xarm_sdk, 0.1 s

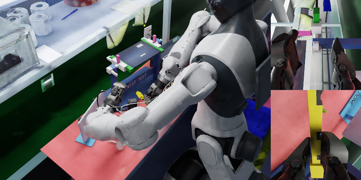R 276 171 150, 16 59 -79, 33 72 60, 14. L 340 292 298, 33 -94 0, 0 0 -100, 44. Camera -311 890 1140, 49 -52 -69, -73 -69 0
right.set_servo_cartesian([275.8, 170.7, 149.6, 142.7, -4.7, 158.9])
right.set_gripper_position(96)
left.set_servo_cartesian([339.6, 292.0, 298.0, -89.9, -0.1, -160.8])
left.set_gripper_position(309)

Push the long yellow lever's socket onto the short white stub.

right.set_servo_cartesian([278.3, 181.1, 176.3, 133.4, -5.5, 162.2])
right.set_gripper_position(0)
left.set_servo_cartesian([339.6, 292.0, 298.2, -90.0, -0.1, -160.8])
left.set_gripper_position(308)
